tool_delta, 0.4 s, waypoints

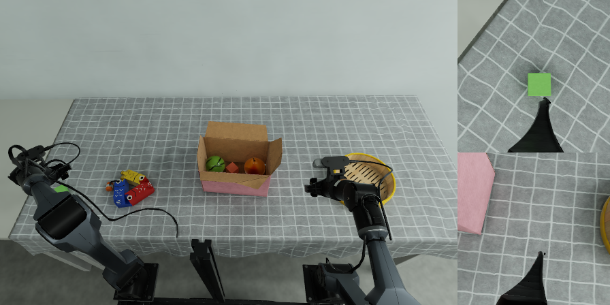R 273 752 395, -3 82 57, 100 0 5, 60. L -620 801 452, -28 88 38, 83 2 55, 57. Camera 939, -2 82 57, 100 2 0

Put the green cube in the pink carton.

R500500500500500500501 L487473565498493497501
